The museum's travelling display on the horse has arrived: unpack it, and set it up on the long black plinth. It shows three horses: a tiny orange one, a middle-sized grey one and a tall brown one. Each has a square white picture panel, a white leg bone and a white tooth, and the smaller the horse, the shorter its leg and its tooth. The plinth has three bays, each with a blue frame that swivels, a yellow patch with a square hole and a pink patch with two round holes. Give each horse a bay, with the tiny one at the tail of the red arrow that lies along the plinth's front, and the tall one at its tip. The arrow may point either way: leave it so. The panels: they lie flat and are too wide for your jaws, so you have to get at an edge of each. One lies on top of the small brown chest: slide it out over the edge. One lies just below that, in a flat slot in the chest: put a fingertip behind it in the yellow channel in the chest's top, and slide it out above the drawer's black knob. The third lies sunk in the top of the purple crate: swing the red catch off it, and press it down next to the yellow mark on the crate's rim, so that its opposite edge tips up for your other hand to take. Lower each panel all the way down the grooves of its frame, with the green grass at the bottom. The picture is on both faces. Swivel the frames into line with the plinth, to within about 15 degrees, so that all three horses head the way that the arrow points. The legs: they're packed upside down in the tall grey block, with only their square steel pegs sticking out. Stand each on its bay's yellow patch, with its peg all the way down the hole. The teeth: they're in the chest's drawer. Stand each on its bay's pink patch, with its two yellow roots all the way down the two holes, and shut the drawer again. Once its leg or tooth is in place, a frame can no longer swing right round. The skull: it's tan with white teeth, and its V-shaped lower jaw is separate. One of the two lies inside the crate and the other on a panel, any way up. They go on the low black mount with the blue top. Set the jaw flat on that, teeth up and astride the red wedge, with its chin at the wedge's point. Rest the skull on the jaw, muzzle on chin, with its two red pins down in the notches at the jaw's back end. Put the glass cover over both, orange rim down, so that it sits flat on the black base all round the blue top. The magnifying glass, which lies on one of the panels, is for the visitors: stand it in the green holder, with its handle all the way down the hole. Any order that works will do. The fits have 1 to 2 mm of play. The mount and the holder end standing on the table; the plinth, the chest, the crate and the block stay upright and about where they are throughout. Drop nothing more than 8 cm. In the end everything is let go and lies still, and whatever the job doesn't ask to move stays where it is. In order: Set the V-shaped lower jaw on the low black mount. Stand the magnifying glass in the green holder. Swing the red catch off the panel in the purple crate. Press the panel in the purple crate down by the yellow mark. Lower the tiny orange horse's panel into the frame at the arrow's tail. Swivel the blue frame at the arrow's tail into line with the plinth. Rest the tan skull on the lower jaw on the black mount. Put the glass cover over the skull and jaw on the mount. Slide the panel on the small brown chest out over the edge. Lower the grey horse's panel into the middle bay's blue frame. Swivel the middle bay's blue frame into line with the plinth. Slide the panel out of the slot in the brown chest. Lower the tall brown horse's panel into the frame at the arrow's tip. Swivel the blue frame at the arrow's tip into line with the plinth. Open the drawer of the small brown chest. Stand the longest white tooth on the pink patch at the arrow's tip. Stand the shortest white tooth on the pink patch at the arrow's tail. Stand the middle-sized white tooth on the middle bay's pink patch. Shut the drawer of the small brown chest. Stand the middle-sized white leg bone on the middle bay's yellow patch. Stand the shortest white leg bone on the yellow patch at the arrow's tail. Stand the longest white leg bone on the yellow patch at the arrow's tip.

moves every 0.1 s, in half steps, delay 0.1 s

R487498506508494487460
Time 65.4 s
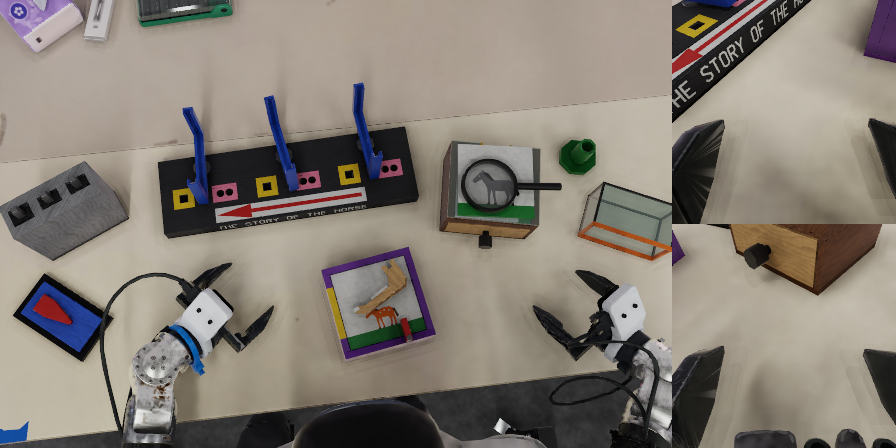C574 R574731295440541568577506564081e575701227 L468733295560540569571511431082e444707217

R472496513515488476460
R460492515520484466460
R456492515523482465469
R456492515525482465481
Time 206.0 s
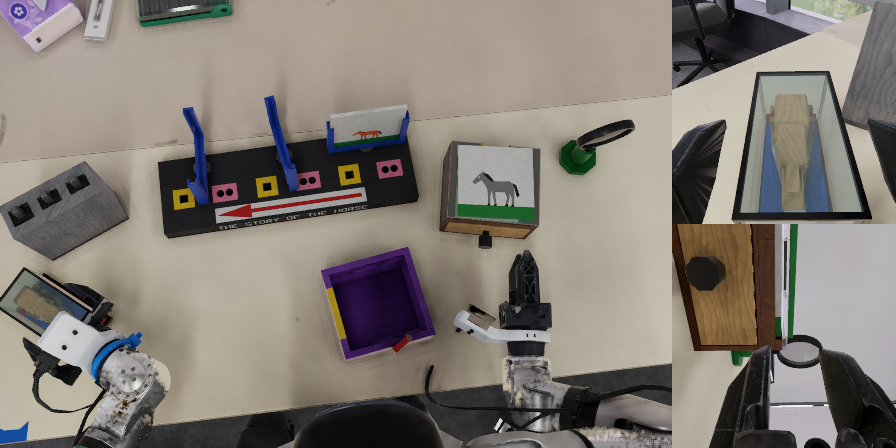C574 R560720305503499600498400499027e584685246 L403717282417527550551500586080e427686219

R505498525
R505498523
R505498521
R503498521
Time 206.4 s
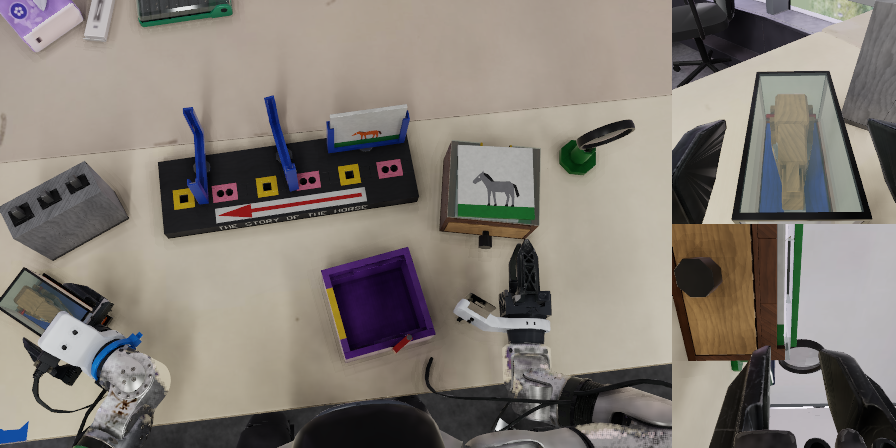C574 R561720309503499600498400500027e583685248 L403717282417527550551500586080e427686219

R503496523
R504496519
R504496513
R503494508
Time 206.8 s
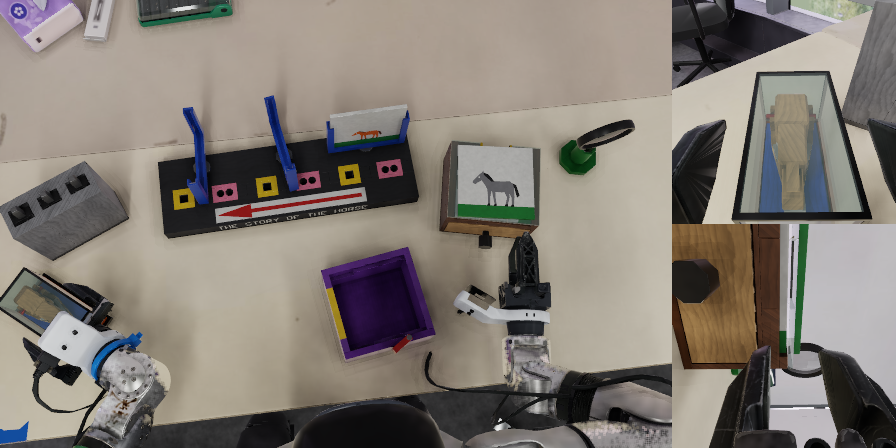C574 R561720311503500600498400500027e583686249 L403717282417527550551500586080e427686219

R501494506502502500472
R501494506502502500472
R501494506502502500485
R501496504
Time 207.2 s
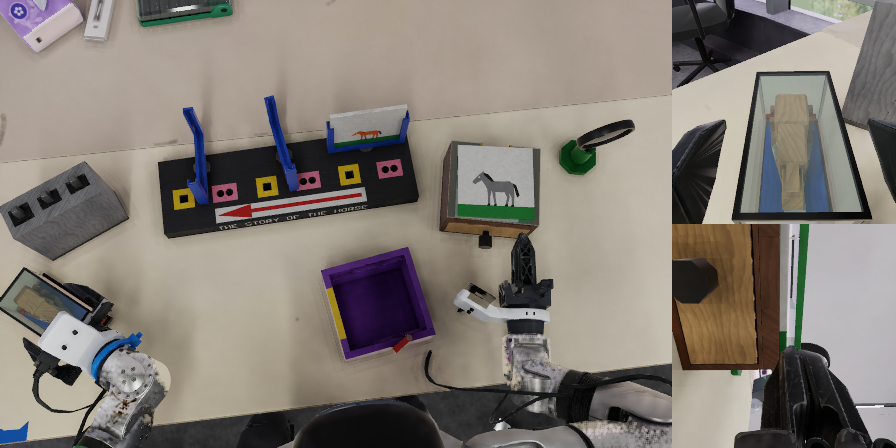C574 R561720312503500600498400500000e583686249 L403717282417527550551500586080e427686219

hold
hold
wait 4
R504500497 L504496497
R509500491 L507492495
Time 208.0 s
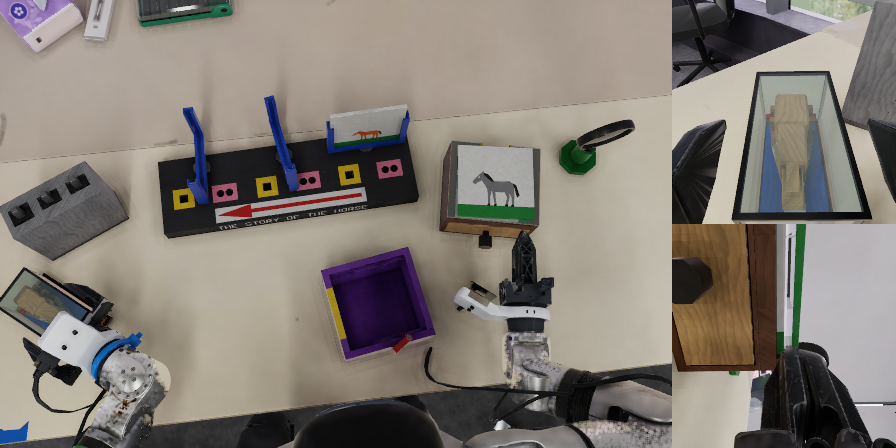C574 R561720312504499600498400499000e583685249 L403717281417527550551500586080e427686219

R521482478510490501500 L527480511501514510500
R530464469520480502500 L544468532504530519500
R539464479524470503529 L560472540501540524460
R541474493522464505529 L564482540499542524460
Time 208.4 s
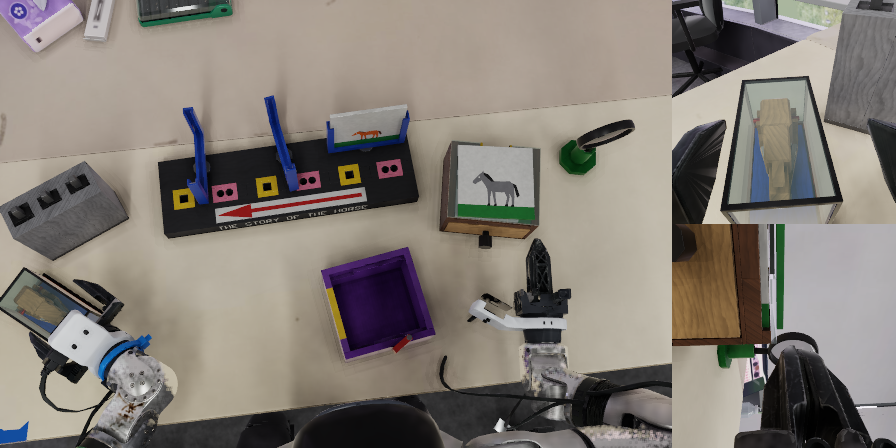C574 R566717309498493600498400493004e585681247 L408714284421522557559503581073e427685219

R541488509512462501520 L568490539499542524460e506518499
R541500513502460498500 L570496537499542526460e508522499
R535508512493460493500 L572498537499542526465
R535516508485462490500 L572496537499542528482
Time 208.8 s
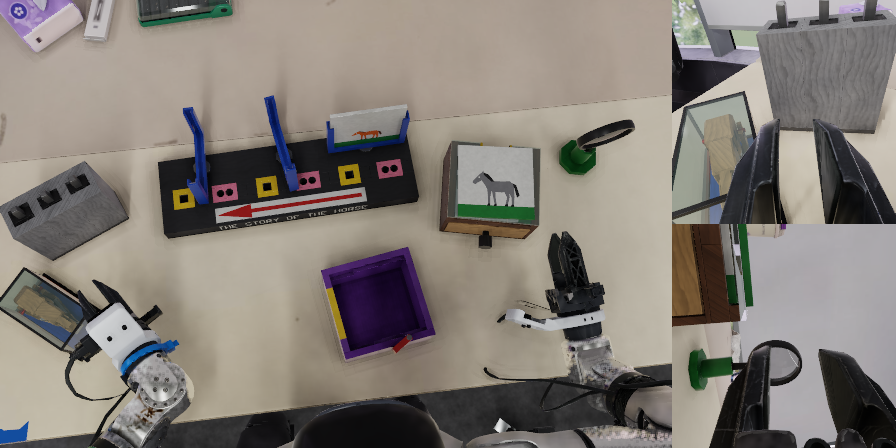C574 R572713311476484596503401484027e585677247 L419712290435512575576512564010e427688220

R530532500477466489500 L572502533499542528500
R531544494473468489500 L572504533499540528500
R526536489479480489500 L573506531498540530500
R520522488487492492500 L573506531498540530500
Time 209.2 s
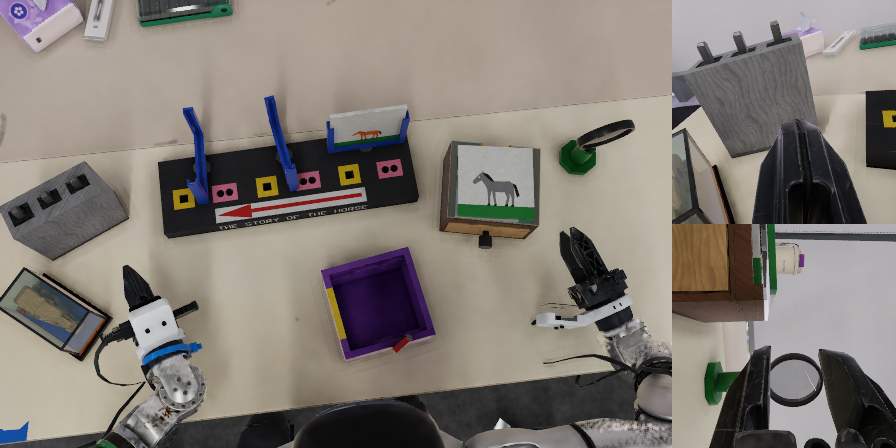C574 R575718312455494589501400494027e584680250 L431712297454502589586525544000e428690222

R515506492495500495500 L575506531500540530500
R513502496 L577506532501538528500
R512502498 L577508530500538530500
R512502498 L577510530500538530500
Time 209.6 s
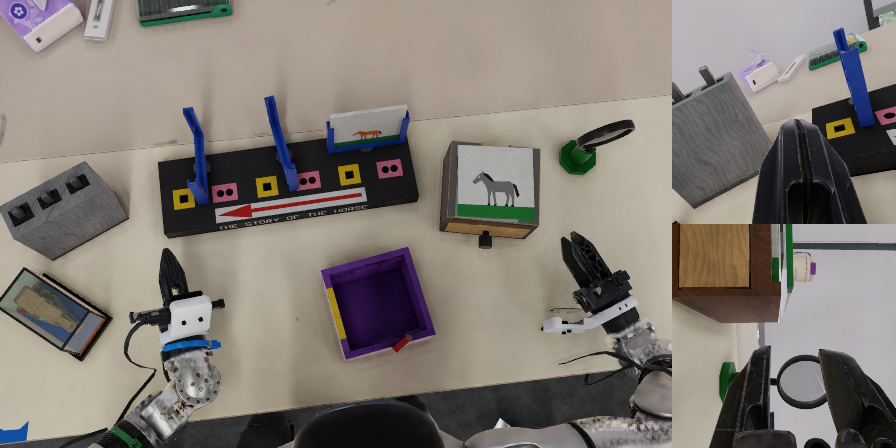C574 R576719311453498588500400498027e584681250 L443712303475495597588540524000e429692226

R508500499 L577508530500538530500
R504500499 L577510530500538530500
L577510528500538530500e511516526
L579510528500538530500e513516528
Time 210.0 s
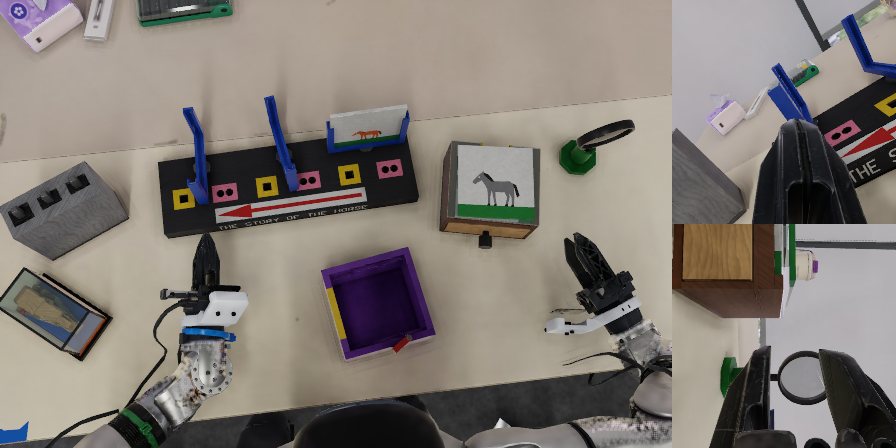C574 R577719311453499588499400498027e584681250 L456713309499492600583555505000e430695231

L579506528502536532500
L577504530502536532500
L579508526502536532500
L579510526500536532500
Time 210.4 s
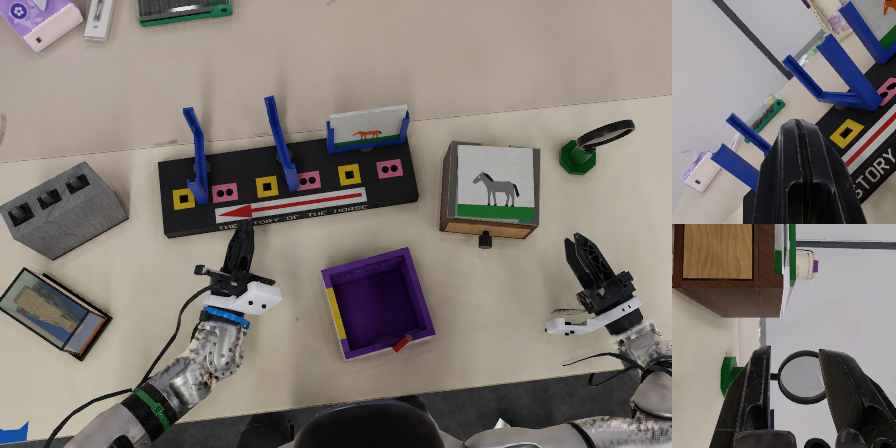C574 R577719311453499588499400498027e584681250 L470713314522493597571570489000e432696238

L581510526502536532500
Re501504490 L579508526500536532500
Re501504490 L580508524500534534500
R498496504 L580506524500534534500
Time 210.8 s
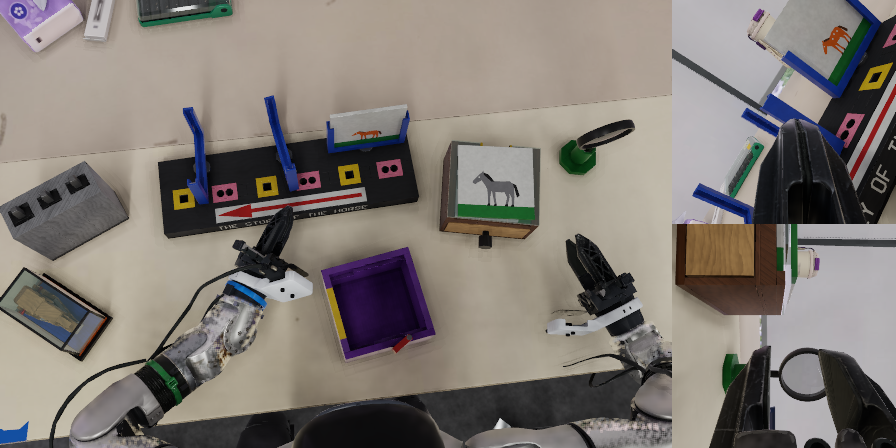C574 R577720310454500589498400499027e584681250 L483714319543498590553582477000e435696246

R497496506 L582506524502534534500
L582506524502532534500
R500504498 L582506522500532536500
L578504522499530538500
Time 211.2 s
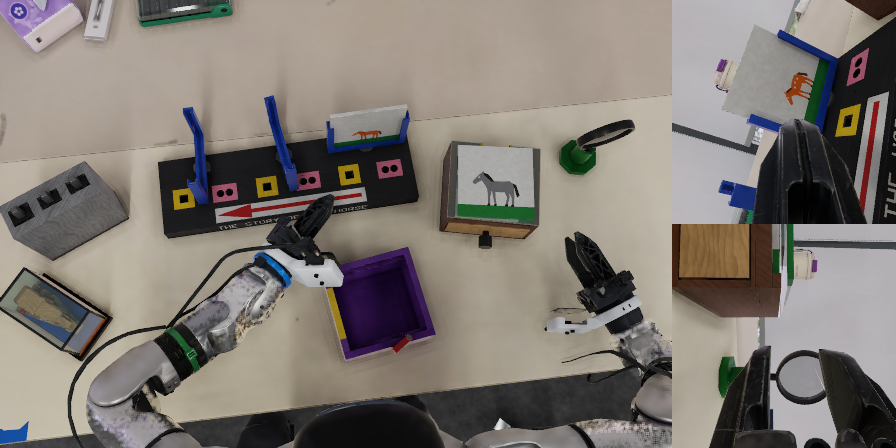C574 R577719311453499588499400498027e584682250 L498715323560508579529590469000e440695256

L578502520501530538500e540486551
L581502516501528538500e546486550
L581496514501528538500
L579490516501526538500
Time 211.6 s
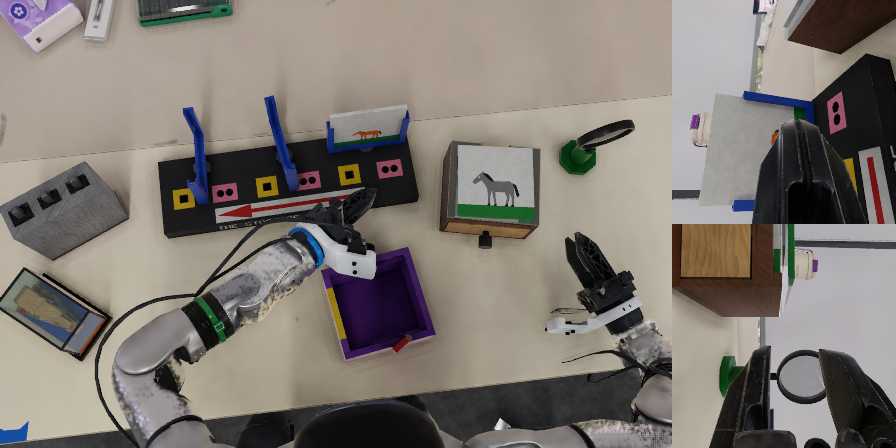C574 R577719311453499588499400498027e584682249 L512716326571523567502594465000e447692264

L551496510501516526500
L543498507501514524500
L541494507501514522500
L552486506503516525500
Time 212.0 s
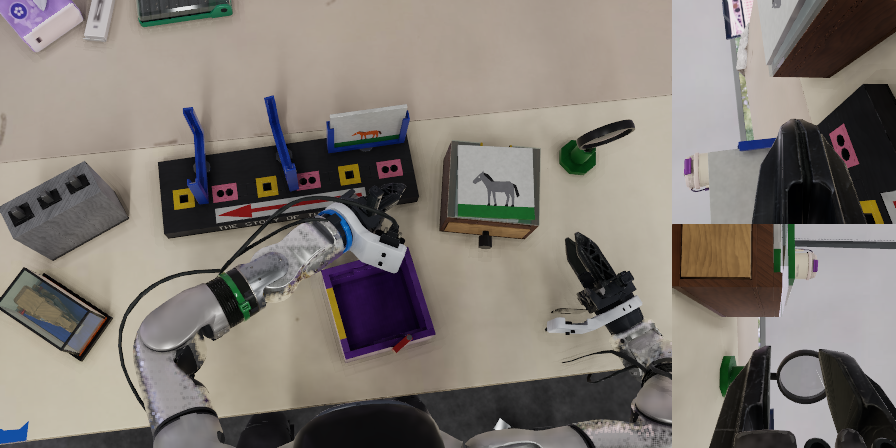C574 R577719311453499588499400498027e584682249 L522716327572536559482592466000e453688271

L534490504502510516500
L526490503502508514500
L526488505502506512500
L530486506502508512500
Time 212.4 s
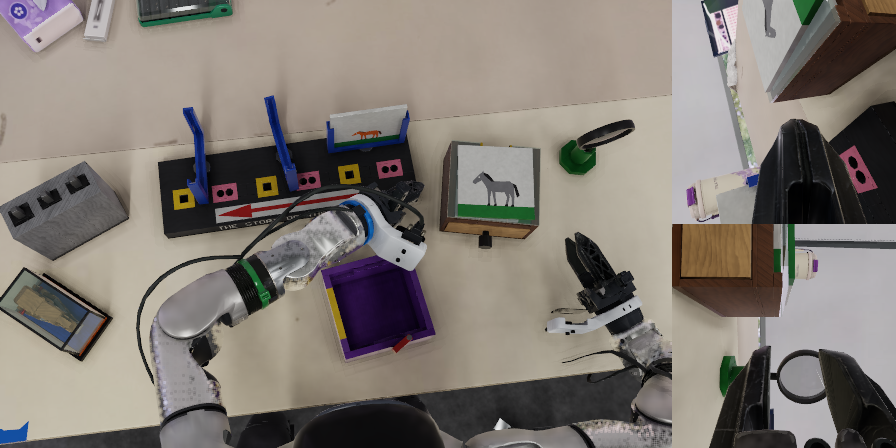C574 R577719311453499588499400498027e584682249 L528715327572544554470590467000e458685274

L524488505503506510500
L522488505503506510500
L522486503503506508500
L522486503503506508500
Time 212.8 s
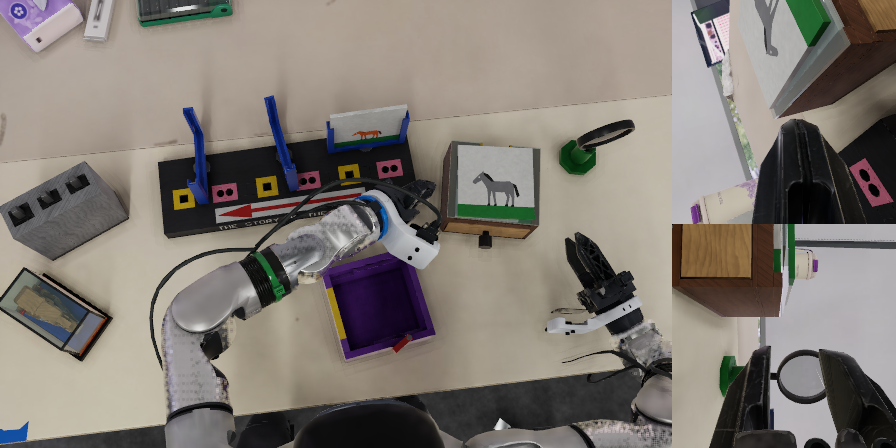C574 R577719311453499588499400498027e584682249 L531715327571548552463587468000e462683276

L520486504503504508500
L516486504503504504500
L510486503
L506488503
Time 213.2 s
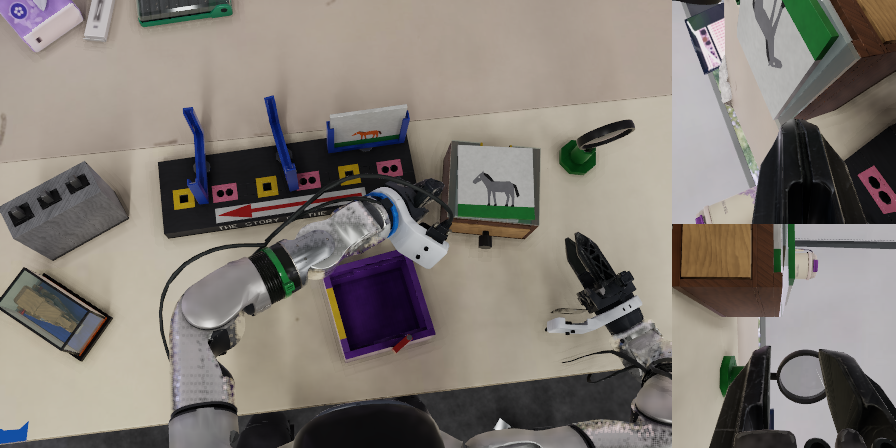C574 R577719311453499588499400498027e584682249 L533715327570551550459586469000e465682277

L506486503
L505486505
L505486505
L504490502
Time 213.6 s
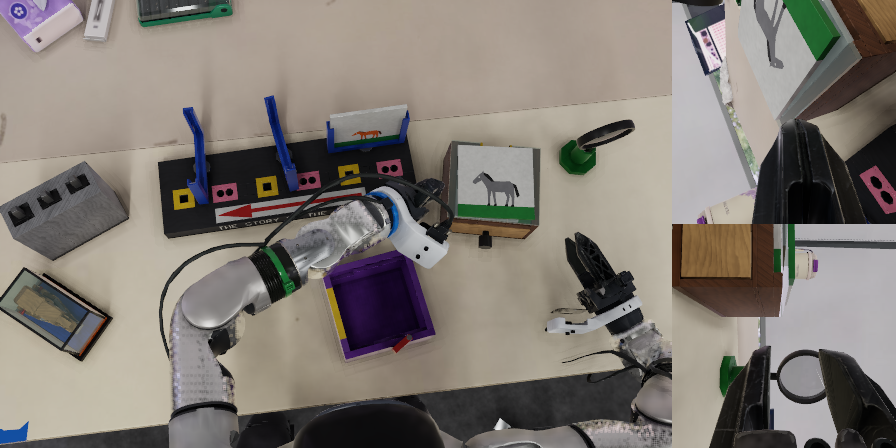C574 R577719311453499588499400498027e584682249 L533714327570551550459586470000e465682277

L504494500
L504496500
L504496500
hold
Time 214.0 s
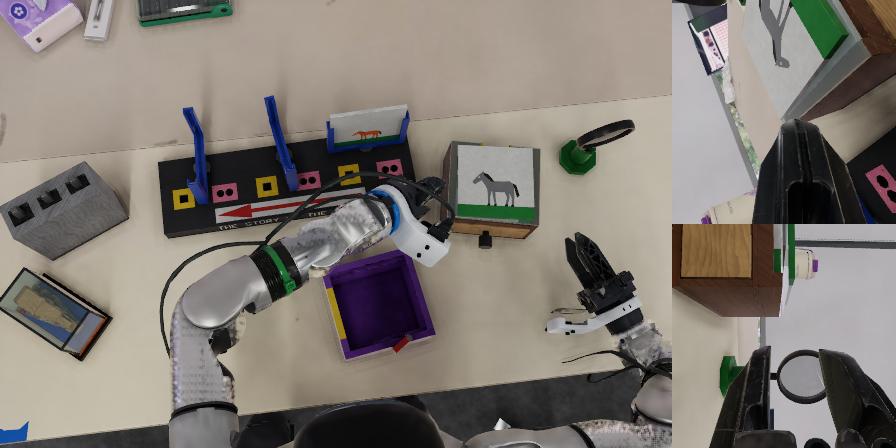C574 R577719311453499588499400498027e584682249 L534714328570551550459586471000e465681277

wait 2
L507506507
L515514512
L518520516
L514522520
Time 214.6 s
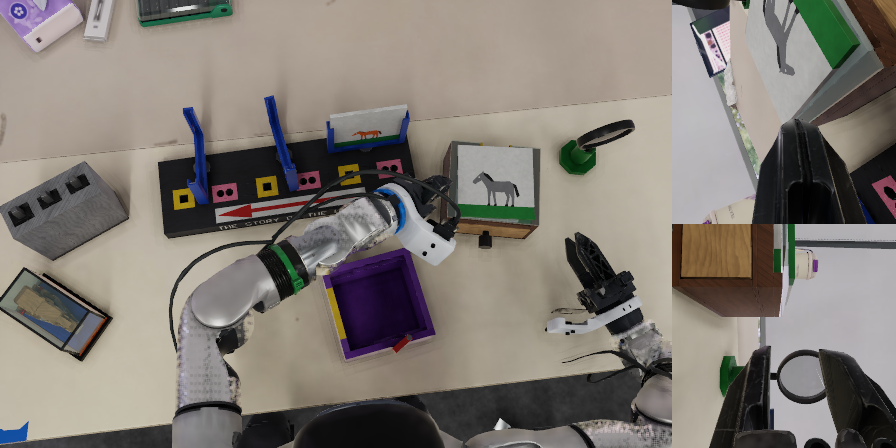C574 R577719311453499588499400498027e584682249 L536714329571550550459587471000e468682277

L504522515
L499522508
L502516502
L512514498
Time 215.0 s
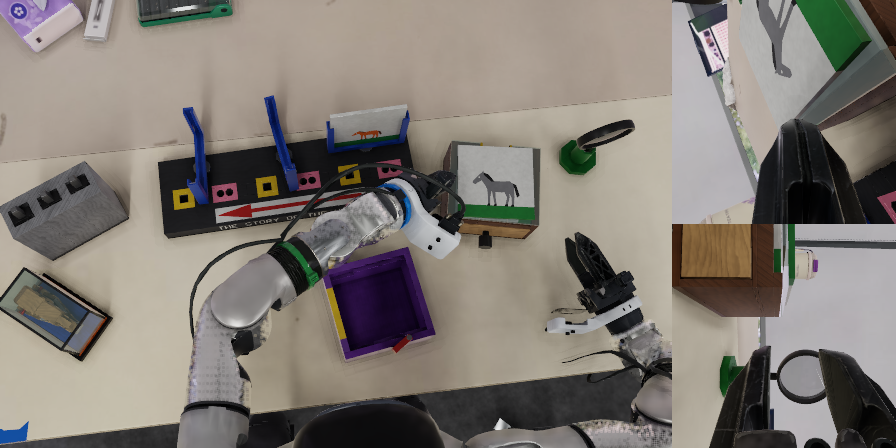C574 R577719311453499588499400498027e584682249 L538717331571549551460587471000e473682277

L521510497
L529508498
L528508499
L524508501
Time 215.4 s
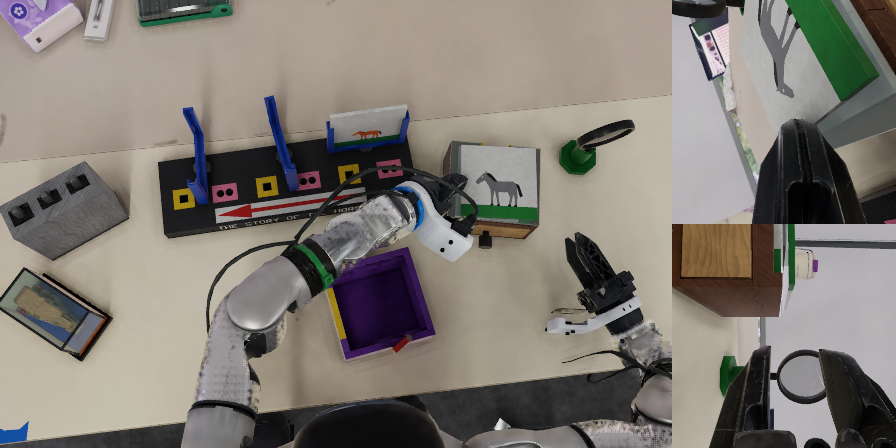C574 R577719311453499588499400498027e584682249 L543718330571549550460587471000e477683276

L516508502
L506508503
L504508500
L508508499
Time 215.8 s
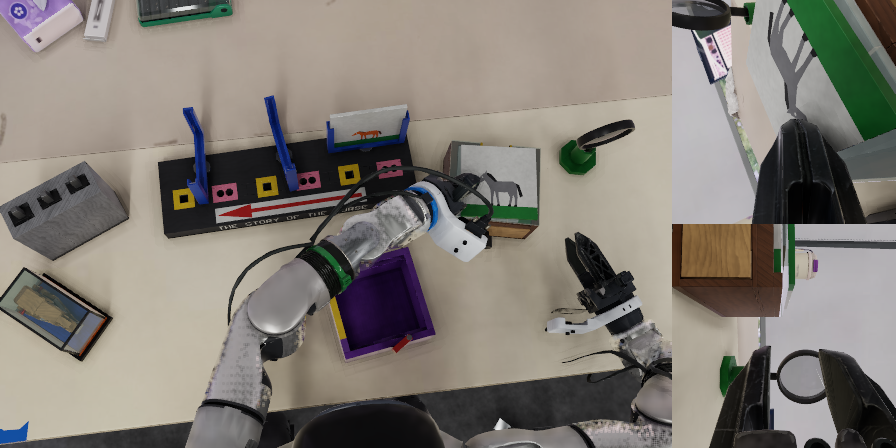C574 R577719311453499588499400498027e584682249 L546718331571549551460587472000e482682276

L512508498
L512508498
L510508497
L502508500
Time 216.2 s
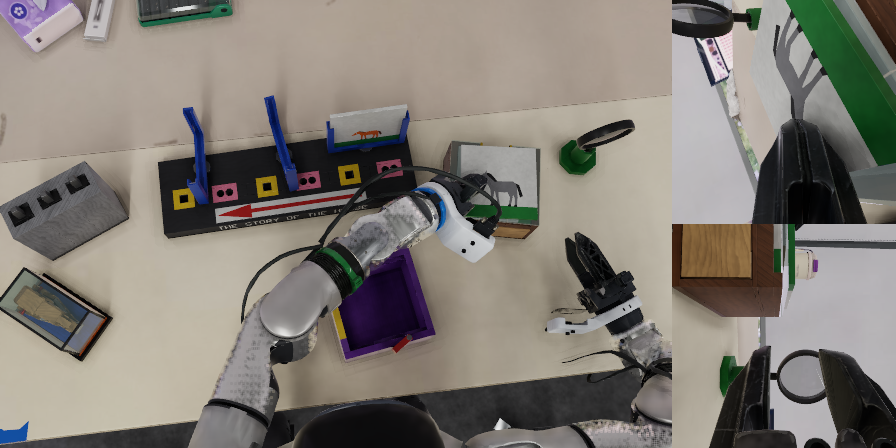C574 R577719311453499588499400498027e584682249 L549718330571549551459587472000e485682275

L498508498
L496508498
L496508498
L496508498
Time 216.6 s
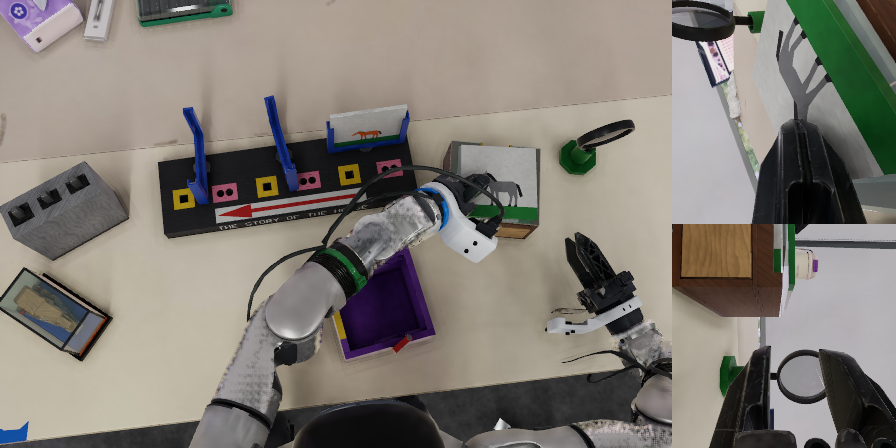C574 R577719311453499588499400498027e584682249 L550717330571549551459587472000e487682274

L498508498
L498506500
L498506500
L498506498
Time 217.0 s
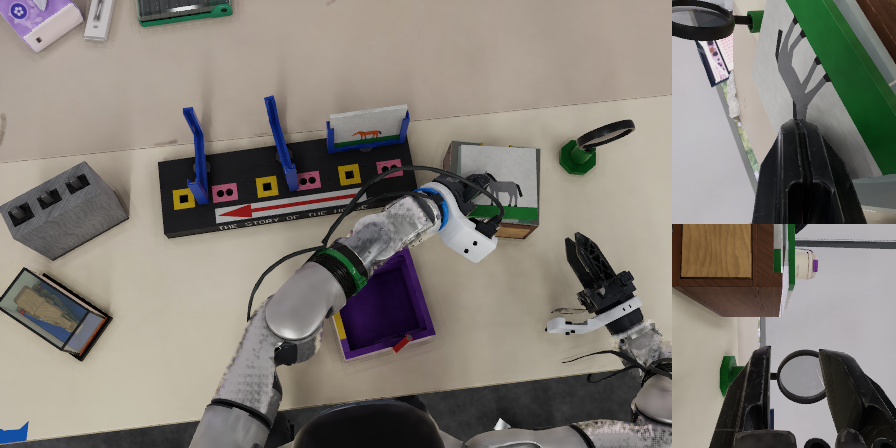C574 R577719311453499588499400498027e584682249 L550718330571549551460587472000e487682274

L498506500
L498504498
L498504500
L500504498
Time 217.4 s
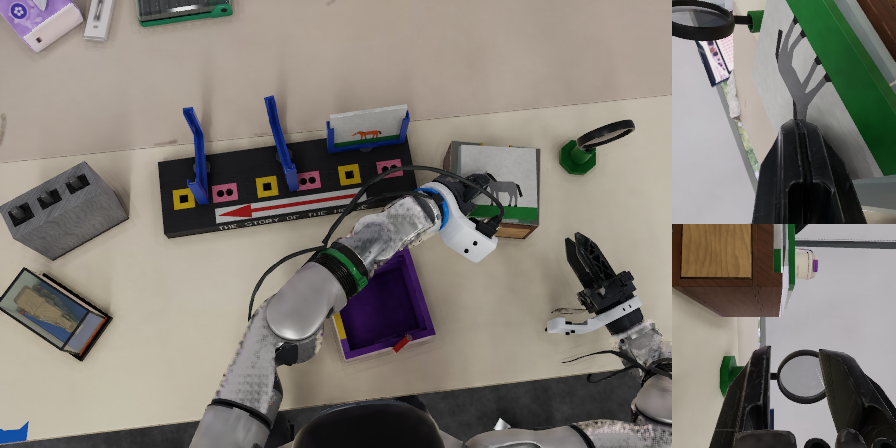C574 R577719311453499588499400498027e584682249 L550718330571549551460587472000e487682274

L498504500
L498504498
L498504498
L498504500
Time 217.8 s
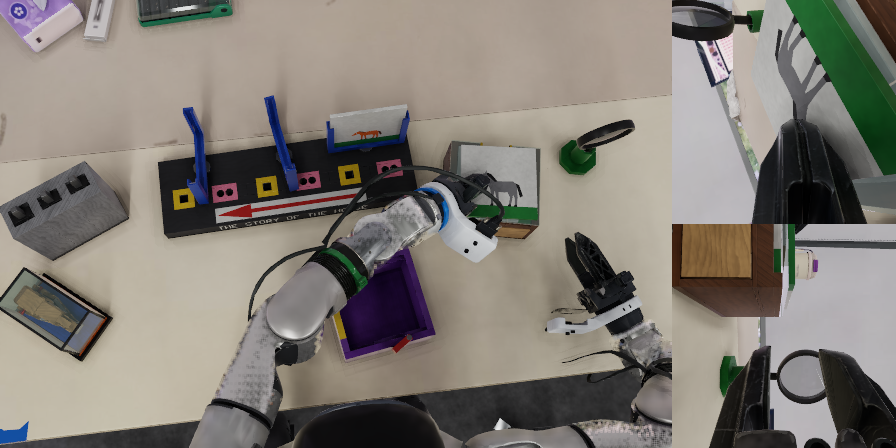C574 R577719311453499588499400498027e584682249 L550718330571549551459587472000e487682274

L498504500
hold
hold
hold
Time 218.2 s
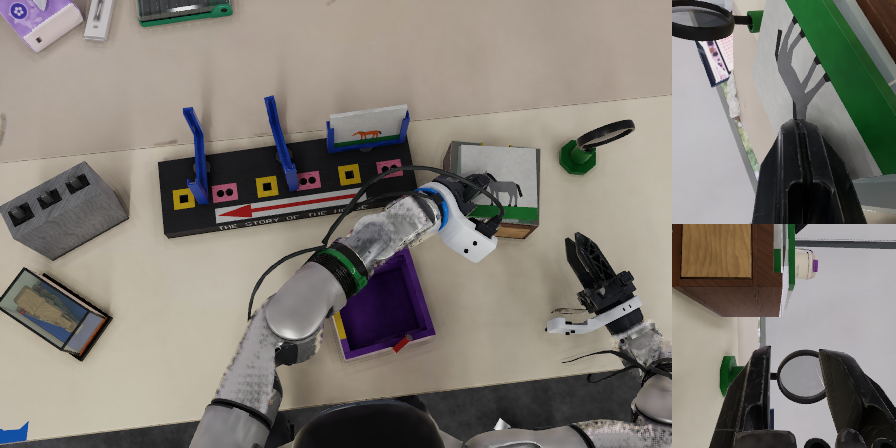C574 R577719311453499588499400498027e584682249 L550718330571549551460587472000e486682274

L494498499
L488494499
L469494502
L457494505500498500500
L449494504
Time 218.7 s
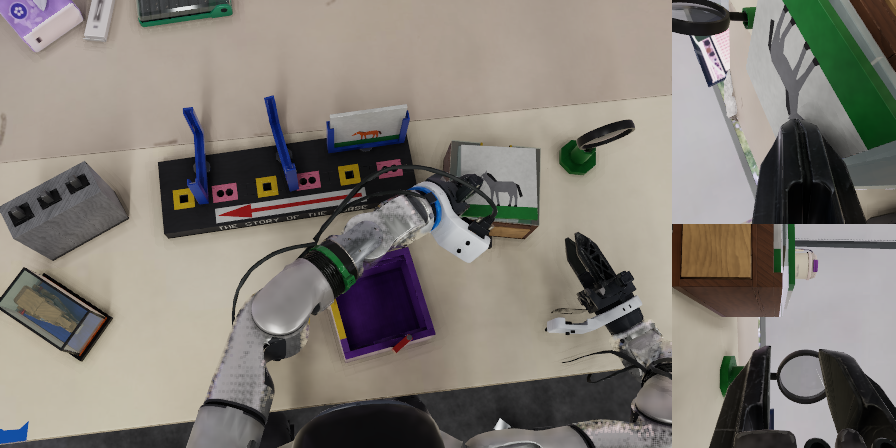C574 R577719311453499588499400498027e584682249 L546718330570551550459586471000e482682276

L449492504
L468498502
L492498501
L506500501
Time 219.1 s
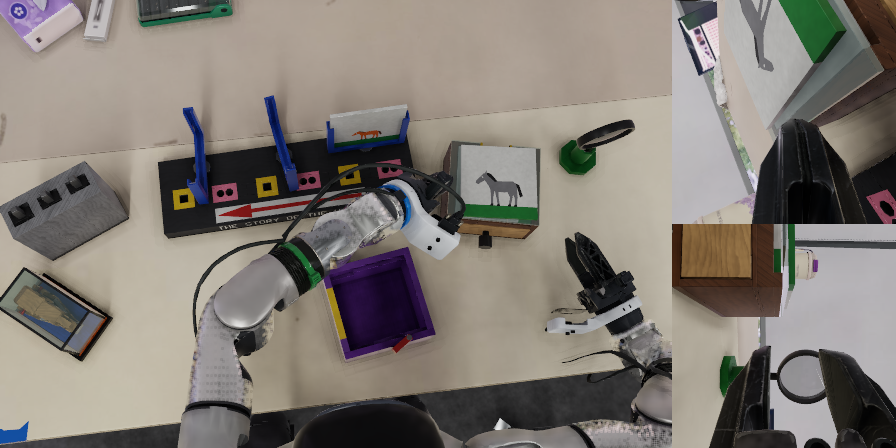C574 R577719311453499588499400498027e584682249 L537719331569552550458585469000e473683277

L508504499
L512504499
L518502498
L527502495
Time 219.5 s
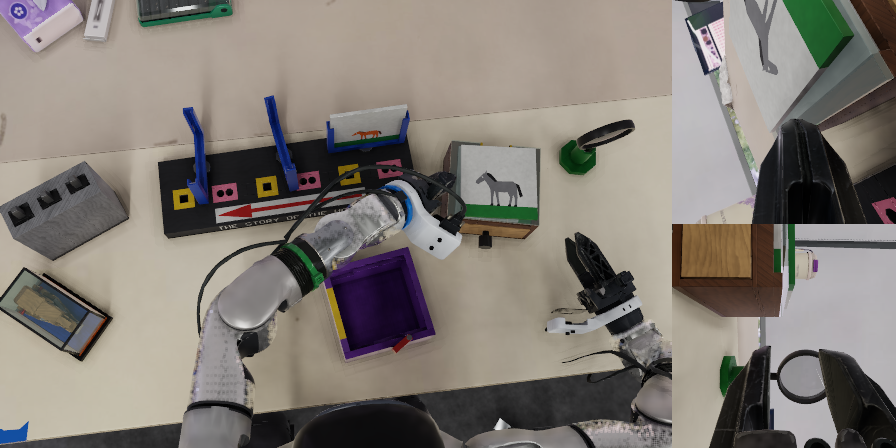C574 R577719311453499588499400498027e584682249 L539719332570550551460587471000e474683277

L533502494
L525504495
L523502495
L523502493
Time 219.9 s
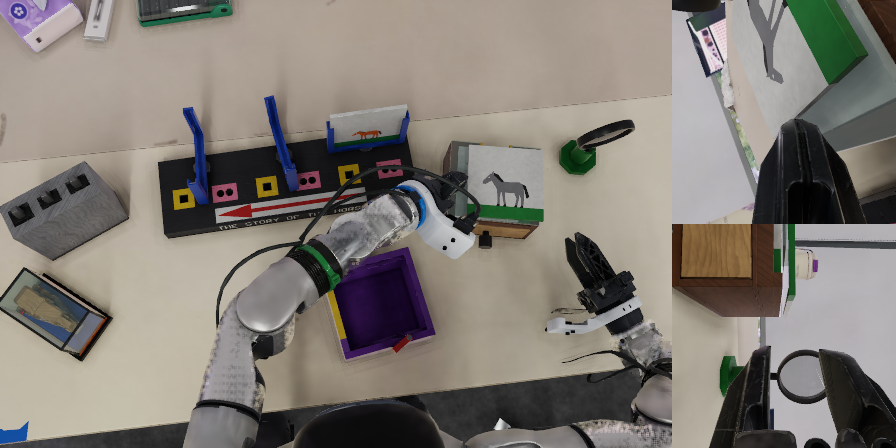C574 R577719311453499588499400498027e584682249 L542719332570550552460587471000e479683276

L525502493
L519502492
L517504492
L519502492
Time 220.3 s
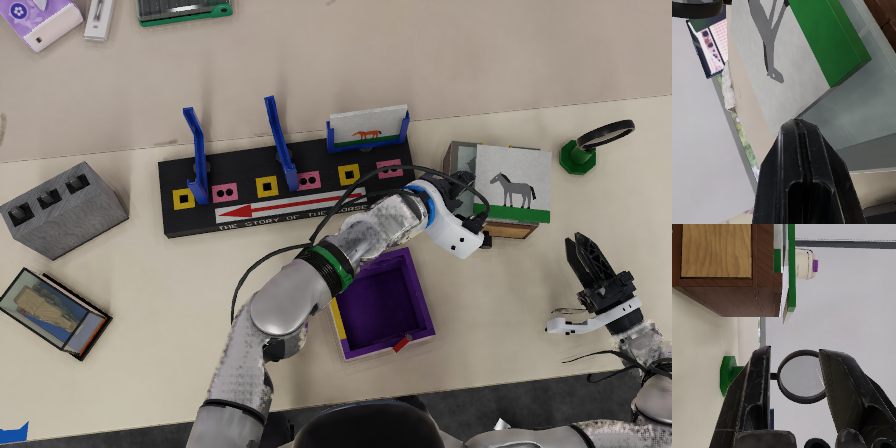C574 R577719311453499588499400498027e584682249 L545719332569550552459587471000e483682275

L523504491
L523504491
L517502492
L511504491
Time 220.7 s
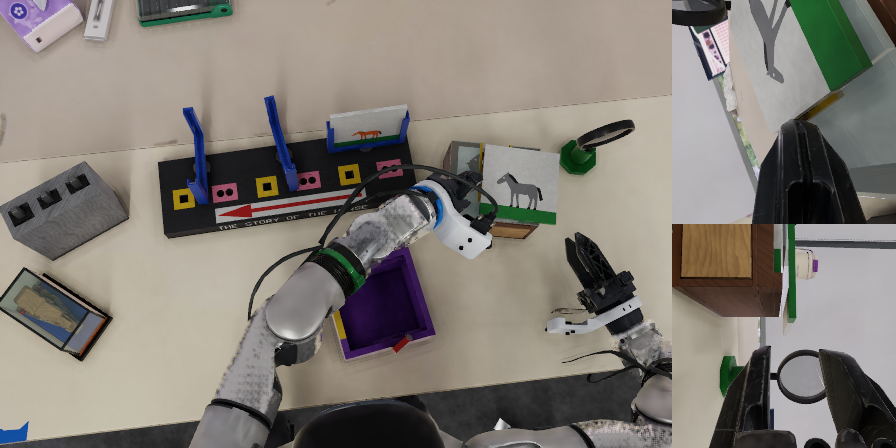C574 R577719311453499588499400498027e584682249 L548719332569550553459587472000e487682274

L507502491
L507502493
L507504491
L507502493
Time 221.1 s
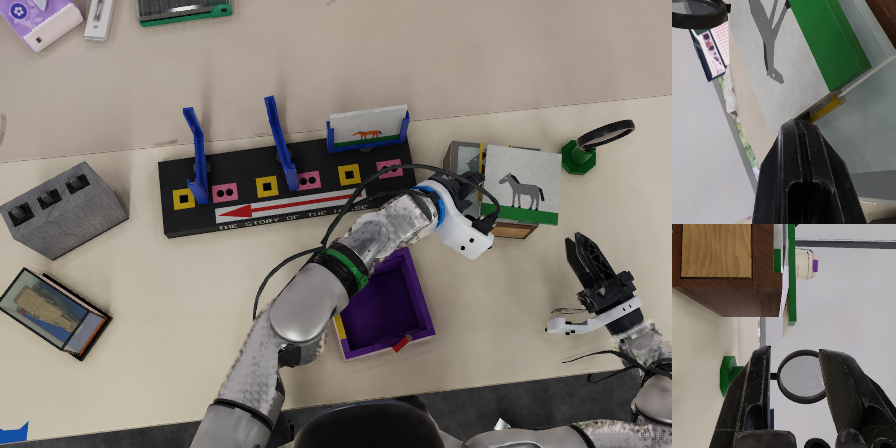C574 R577719311453499588499400498027e584682249 L548719332569550552459587472000e488682274

L507502491
L505502493
L507502491
L505502495
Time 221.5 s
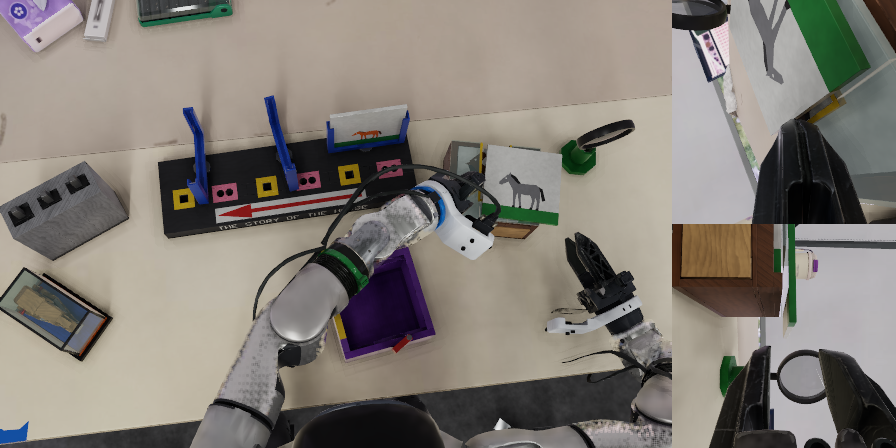C574 R577719311453499588499400498027e584682249 L548719332569550552459587471000e488682274

L505502495
L505502495
L505502495
L503502494
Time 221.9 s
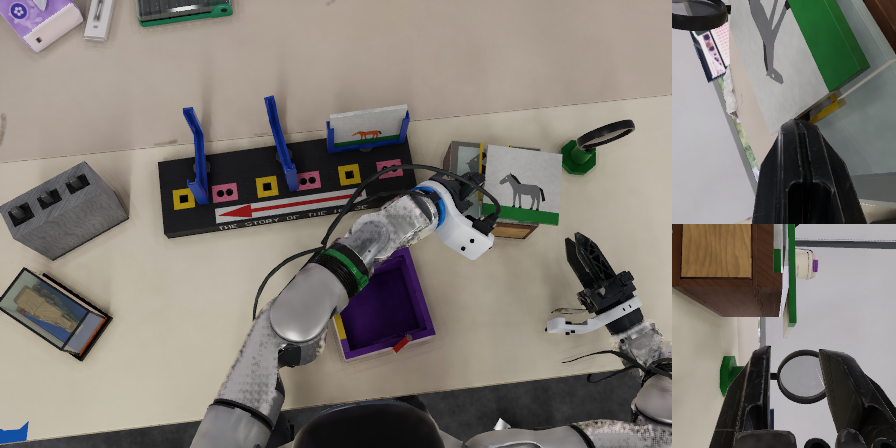C574 R577719311453499588499400498027e584682249 L548719332569550552459587471000e488682274

L503502494
L505502495
L502502496
L502502496
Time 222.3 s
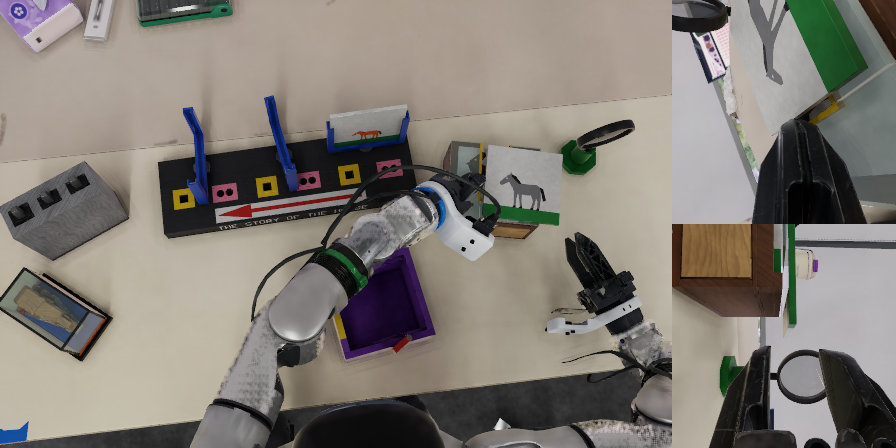C574 R577719311453499588499400498027e584682249 L548719331570550552459587471000e488682274

L504502497
L502502498
L502502496
hold
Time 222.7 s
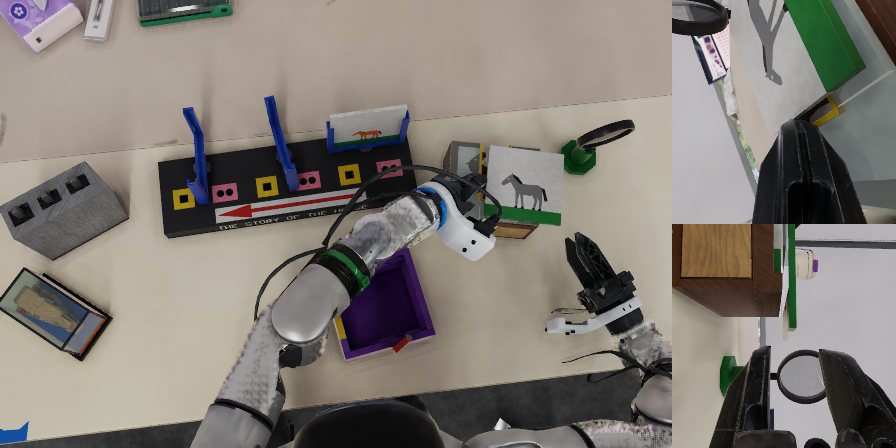C574 R577719311453499588499400498027e584682249 L549719331570550551459587472000e488682274

hold
hold
hold
hold
R491500509500506500500 L485480494
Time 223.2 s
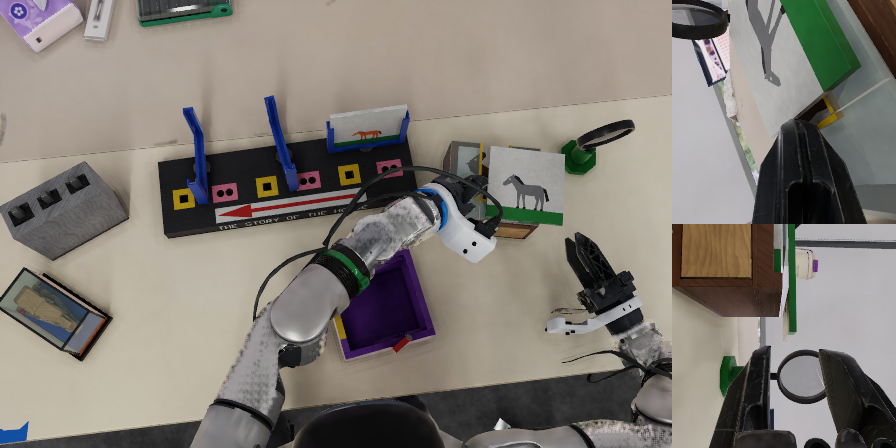C574 R577719311453499588499400498027e584682249 L549719331570550551459587471000e487682274

R484500516500510500500 L477464489
R479496522502512500500 L476450485
R483494520502510500500 L492444485503498494500
R488494517502508500500 L497440492505498491500
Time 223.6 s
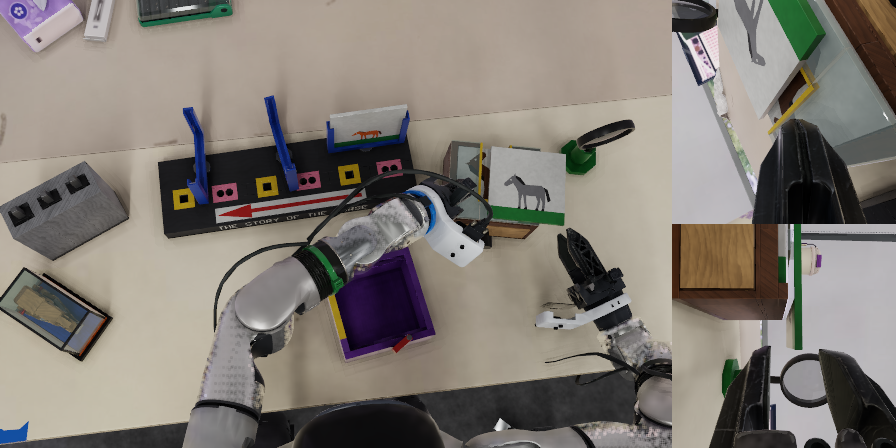C574 R574720313458500591498400499027e584681249 L544717328568555549455584469000e478682277

R493494511 L500452500507498491500
R494494515 L503462508507498491500
R494496517 L505468511507498493500
R494496519 L502470512507498493500
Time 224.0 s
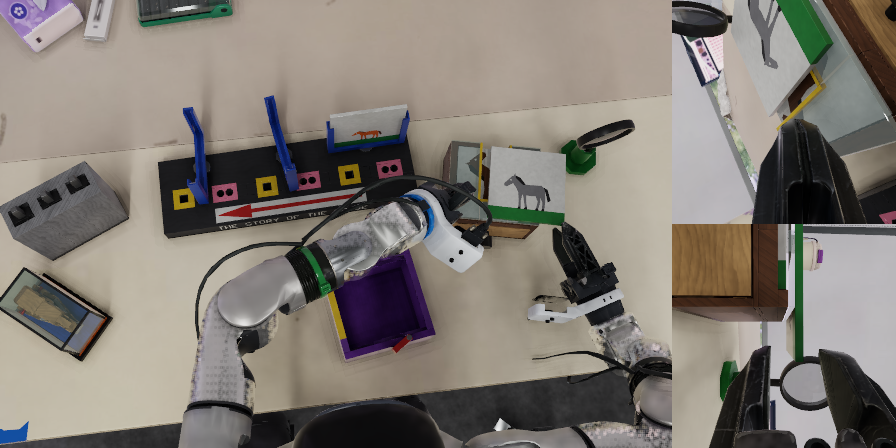C574 R573720315460500592498400499027e584680249 L543715326568555548455584468000e474681277

R494498517 L504468513507498493500
R494496519 L504468513507498491500
R492496519 L504474513507498493500
R494496515 L503484506504500497500
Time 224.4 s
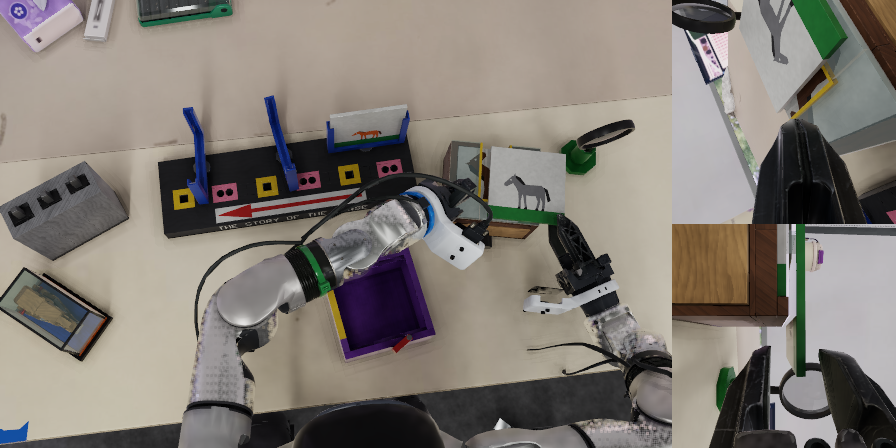C574 R572720318460500592498400499027e584681250 L544713327569553550457585469000e474680278

R497496510 L501490504
R499496506 L500496502
R498496504502500500472
R498494504502500500472
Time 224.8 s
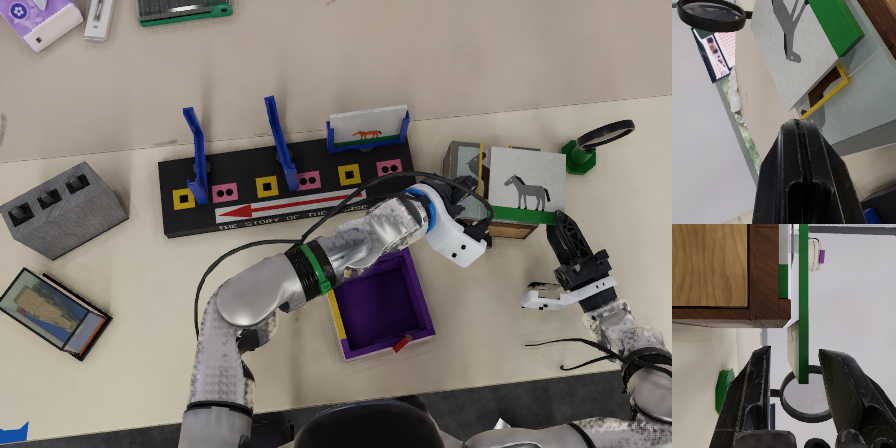C574 R571720319460500592498400499021e584682250 L544711327570551550458586471000e474680278

R498496504502500500485
R498500502500500500495
R500500500500500500495
R498500500500500500495
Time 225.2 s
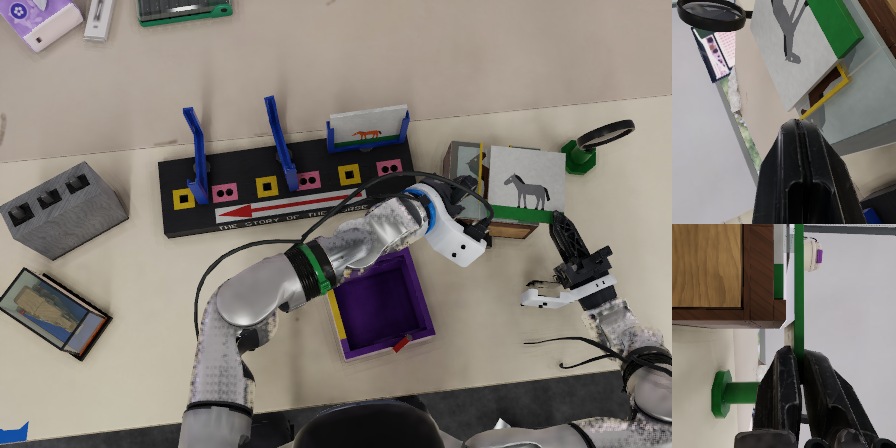C574 R571719319460499592498400498005e584682251 L544711327570551550458586471000e474680278

hold
hold
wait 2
R503472488 L469472506500508498529
R505444476 L438442510501518494529
